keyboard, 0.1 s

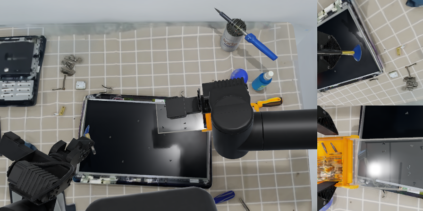R 163 1016 215, 14 99 1, -10 0 100, 87. L -179 982 127, 25 88 40, 39 -47 79, 8. Camera 1109, 0 97 23, 100 0 0

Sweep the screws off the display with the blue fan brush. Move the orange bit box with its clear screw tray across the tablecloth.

R> d10 f1 s6 x22 L> d5 r2 s1 k2 l3 x8
